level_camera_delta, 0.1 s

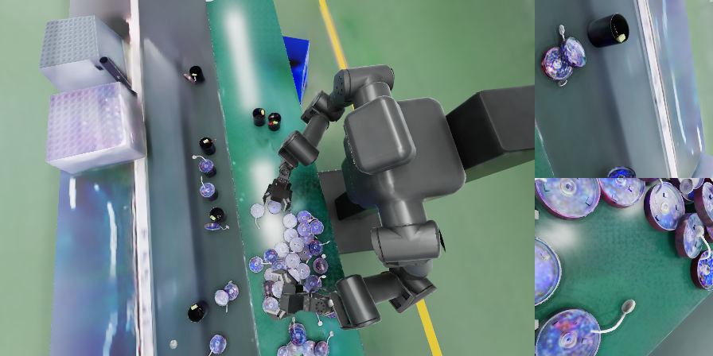R 33 1047 185, -19 79 -58, -95 0 31, 77. L -3 899 -128, -82 57 11, 15 2 99, 107. Camera 1071, 0 96 28, 100 0 0

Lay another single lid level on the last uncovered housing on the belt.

R497508495500500500497
